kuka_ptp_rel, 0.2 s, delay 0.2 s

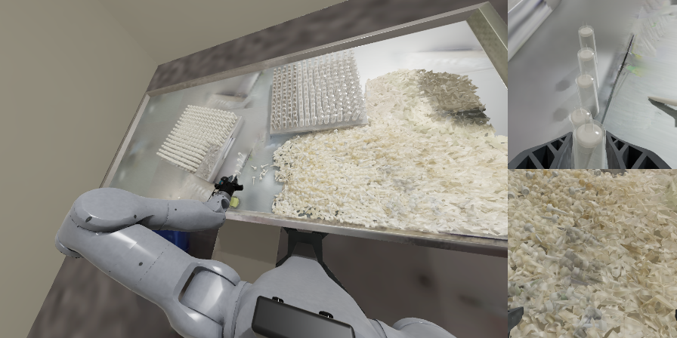R joints -5 40 -4 -99 60 10 64, 250 -492 206, 69 42 -59, 51 -86 -1, 82. L joints 128 47 -66 -133 -113 -45 30, 375 349 74, 80 9 -59, 3 -99 -11, 18. Camera 182 -4 725, 32 34 -88, 12 -94 -32

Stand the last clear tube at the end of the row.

L: PTP_REL {A1 3.09, A2 -8.26, A3 -0.31, A4 4.53, A5 10.69, A6 -5.19, A7 0.35}
L: GRIP(3.6)
